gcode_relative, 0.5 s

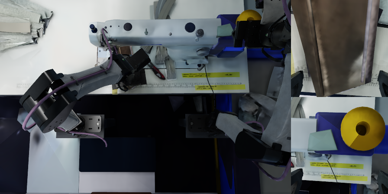R 273 -323 297, 44 3 -90, 2 -100 -3, 90. L 184 63 22, 1 -2 -100, 14 -99 2, 90. Camera 23 -21 853, 11 2 -99, 0 -100 -2

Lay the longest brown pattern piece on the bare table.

T2 G91 G1 X-0.7 Y-0.2 Z-2.1 A0.3 B0.0 C0.1 S89.6
